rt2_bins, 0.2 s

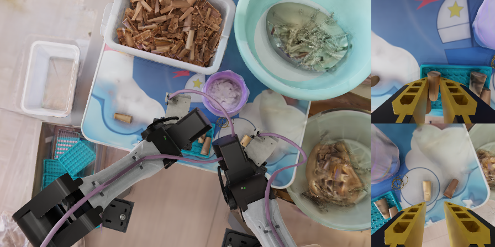R 237 -122 59, 39 -15 -91, -32 -95 1, 31. L 263 75 27, 32 4 -94, 10 -100 -1, 20. Camera 196 27 963, 9 2 -100, 26 -96 0

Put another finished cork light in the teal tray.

0 128 128 128 128 128 128 169 128 128 129 128 127 128 162
